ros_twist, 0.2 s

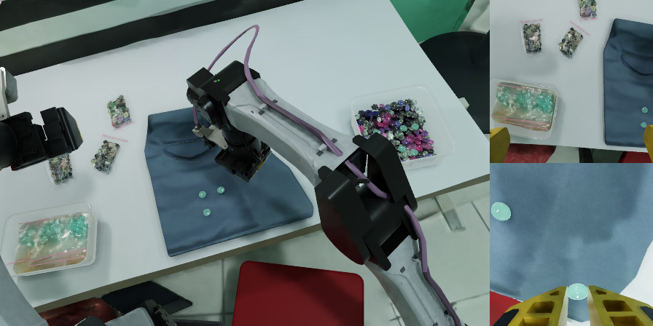R 316 83 77, -2 -4 -100, 83 -56 0, 13. L 239 372 304, 43 19 -88, 38 -92 -1, 94. Camera 3 -3 725, 45 14 -88, 6 -99 -12

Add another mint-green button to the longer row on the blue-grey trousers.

right_twist: {linear: {x: -0.018, y: 0.075, z: -0.046}, angular: {x: 0.00, y: -0.03, z: 0.24}}
right_gripper: {position: 0.008}
left_twist: {linear: {x: 0.000, y: 0.000, z: 0.000}, angular: {x: 0.00, y: 0.00, z: 0.00}}
left_gripper: {position: 0.094}
